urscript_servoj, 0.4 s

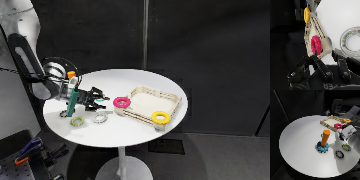R joints 36 32 -5 -134 -108 121 78, 542 108 72, 77 -51 -38, -32 22 -92, 53. Camera 189 -478 520, 61 63 -48, 72 -69 0
servoj([0.6228, 0.5521, -0.0786, -2.3388, -1.8934, 2.1104, 1.3617])
rq_move(102)

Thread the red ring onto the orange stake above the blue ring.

servoj([0.6097, 0.5526, -0.0821, -2.3296, -1.9014, 2.1078, 1.3514])
rq_move(101)
